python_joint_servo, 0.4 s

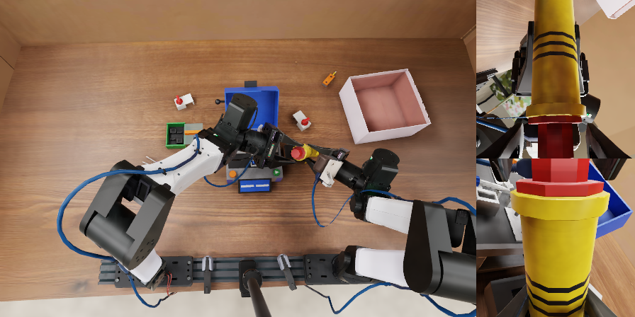R joints -12 90 14 46 -59 -64, 302 -169 95, 63 73 -26, 71 -40 58, 34. L joints -35 107 61 7 59 -108, 279 -115 156, -15 -94 -31, 75 -31 58, 44. Camera 63 31 787, 31 -1 -95, -1 -100 0
right.servo_j([-0.211, 1.571, 0.249, 0.799, -1.024, -1.111])
right.gripper.move(0.034)
left.servo_j([-0.609, 1.873, 1.066, 0.121, 1.033, -1.878])
left.gripper.move(0.044)

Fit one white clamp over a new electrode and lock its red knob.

right.servo_j([-0.211, 1.571, 0.249, 0.799, -1.019, -1.111])
right.gripper.move(0.022)
left.servo_j([-0.532, 1.725, 1.035, -0.056, 1.070, -1.784])
left.gripper.move(0.045)
